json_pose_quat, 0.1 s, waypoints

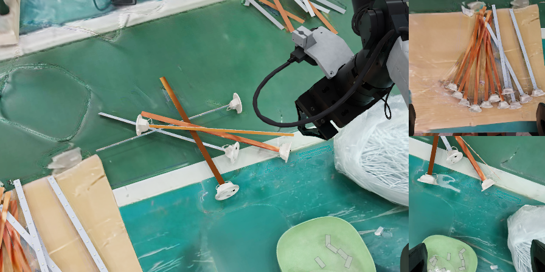R 364 -283 221, 28 18 -94, 38 -92 -7, 83. L 269 272 318, 49 -1 -87, 1 -100 2, 98. Camera 2 4 848, 51 -15 -84, -32 -95 -3
{"right": {"position": [0.364, -0.283, 0.221], "rotation": [0.063, -0.968, -0.187, -0.155], "gripper": 0.083}, "left": {"position": [0.269, 0.272, 0.318], "rotation": [0.007, 0.968, 0.007, 0.251], "gripper": 0.098}}

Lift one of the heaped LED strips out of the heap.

{"right": {"position": [0.417, -0.281, 0.171], "rotation": [0.115, -0.908, -0.376, -0.144], "gripper": 0.042}}
